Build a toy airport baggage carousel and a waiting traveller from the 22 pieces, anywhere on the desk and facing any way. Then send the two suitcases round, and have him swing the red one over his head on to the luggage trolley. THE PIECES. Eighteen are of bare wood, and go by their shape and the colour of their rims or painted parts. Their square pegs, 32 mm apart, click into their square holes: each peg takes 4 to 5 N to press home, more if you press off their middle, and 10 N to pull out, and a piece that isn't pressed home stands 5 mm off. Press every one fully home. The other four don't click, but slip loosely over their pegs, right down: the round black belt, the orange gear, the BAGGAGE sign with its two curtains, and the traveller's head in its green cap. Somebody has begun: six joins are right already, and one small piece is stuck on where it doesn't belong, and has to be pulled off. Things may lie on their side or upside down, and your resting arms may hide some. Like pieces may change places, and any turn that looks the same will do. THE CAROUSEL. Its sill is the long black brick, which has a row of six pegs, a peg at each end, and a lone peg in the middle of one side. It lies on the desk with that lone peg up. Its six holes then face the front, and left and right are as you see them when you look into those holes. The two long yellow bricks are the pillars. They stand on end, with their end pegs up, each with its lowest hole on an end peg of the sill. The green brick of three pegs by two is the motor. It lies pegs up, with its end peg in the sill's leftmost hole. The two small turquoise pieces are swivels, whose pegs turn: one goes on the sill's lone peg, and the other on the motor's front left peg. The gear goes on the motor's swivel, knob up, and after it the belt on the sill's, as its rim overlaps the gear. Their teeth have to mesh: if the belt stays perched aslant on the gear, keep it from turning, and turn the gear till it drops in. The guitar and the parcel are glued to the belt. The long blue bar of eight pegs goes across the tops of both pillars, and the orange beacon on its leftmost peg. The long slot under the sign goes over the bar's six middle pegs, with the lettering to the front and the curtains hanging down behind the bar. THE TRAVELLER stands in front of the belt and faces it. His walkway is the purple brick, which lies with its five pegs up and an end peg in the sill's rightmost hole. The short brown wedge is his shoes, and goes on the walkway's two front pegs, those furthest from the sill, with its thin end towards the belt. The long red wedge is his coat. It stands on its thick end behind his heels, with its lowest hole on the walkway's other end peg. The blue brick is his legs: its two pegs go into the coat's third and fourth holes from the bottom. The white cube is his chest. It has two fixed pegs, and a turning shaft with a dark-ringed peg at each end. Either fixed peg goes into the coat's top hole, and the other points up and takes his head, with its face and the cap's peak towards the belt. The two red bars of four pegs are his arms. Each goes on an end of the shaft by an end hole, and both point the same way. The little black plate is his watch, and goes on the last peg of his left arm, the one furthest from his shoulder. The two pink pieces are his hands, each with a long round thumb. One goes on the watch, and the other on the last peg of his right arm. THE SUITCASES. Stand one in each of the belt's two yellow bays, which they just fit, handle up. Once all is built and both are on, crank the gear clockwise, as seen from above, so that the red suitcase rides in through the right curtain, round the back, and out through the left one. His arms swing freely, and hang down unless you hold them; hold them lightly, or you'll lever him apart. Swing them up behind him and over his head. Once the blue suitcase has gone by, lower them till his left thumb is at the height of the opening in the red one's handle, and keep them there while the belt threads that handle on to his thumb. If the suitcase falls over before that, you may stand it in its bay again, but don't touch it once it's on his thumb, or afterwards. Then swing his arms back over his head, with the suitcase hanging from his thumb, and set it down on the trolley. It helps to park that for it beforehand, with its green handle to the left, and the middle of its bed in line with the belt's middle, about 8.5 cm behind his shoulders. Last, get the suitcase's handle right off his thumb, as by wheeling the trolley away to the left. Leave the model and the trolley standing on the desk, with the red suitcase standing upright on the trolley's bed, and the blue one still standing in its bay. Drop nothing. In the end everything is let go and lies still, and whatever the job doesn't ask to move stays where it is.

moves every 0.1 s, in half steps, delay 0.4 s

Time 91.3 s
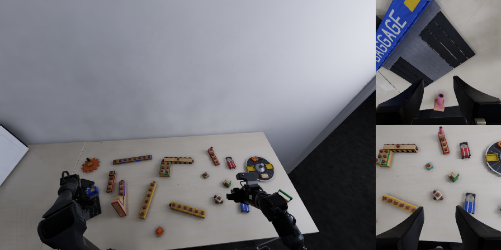C546 R559676318485585550599512511048 L368726309486596477597509476047

L483490420472514502500
L485488426473512503500
L489486450480510502500
L488488459484508504500
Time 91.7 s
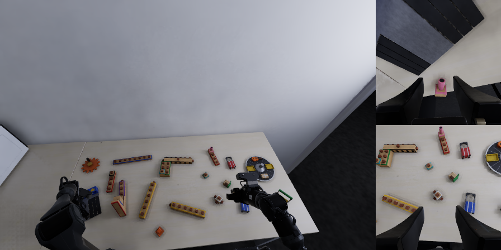C546 R559676318485585550599512511048 L365727297483592464594505467047

L488490461486506502500
L490494460487506501500
L491494464489506502500
L492494474491506503500
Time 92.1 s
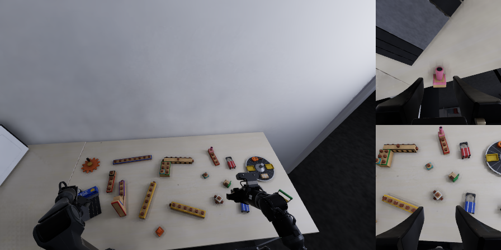C546 R559676318485585550599512511048 L363728289481588456592501462047

L492498480494504503500
L489500483
L491504481
L491504481
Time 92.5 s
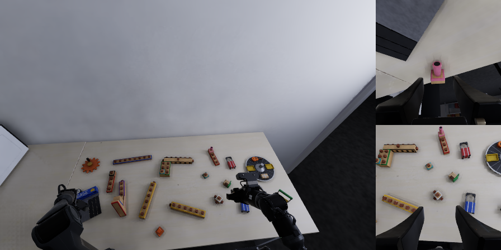C546 R559676318485585550599512511048 L363729284480585452591499460047

L492500486
L493496490
L495492491
L495492491
